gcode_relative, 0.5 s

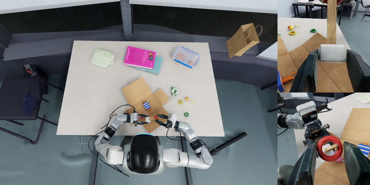R 210 -93 167, 34 93 -14, 89 -36 -26, 32. L 210 -32 98, -2 -100 -5, -100 2 3, 34. Camera 57 32 1079, 33 -1 -94, 2 -100 1

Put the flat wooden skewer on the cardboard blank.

T1 G91 G1 X-0.2 Y14.6 Z-19.2 A0.0 B0.0 C0.0 S21.7
T2 G91 G1 X0.0 Y0.0 Z0.0 A0.0 B0.0 C0.0 S19.6
